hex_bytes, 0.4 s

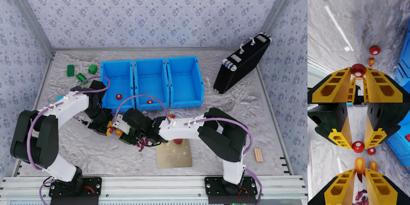R -131 871 368, -63 74 23, 34 0 94, 21. L -193 868 389, 27 96 -11, 34 1 94, 29. Camera 934, 0 86 52, 100 0 0

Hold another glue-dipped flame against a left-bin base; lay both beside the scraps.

8148118097E680E801FFF78E81584880980880BFEF
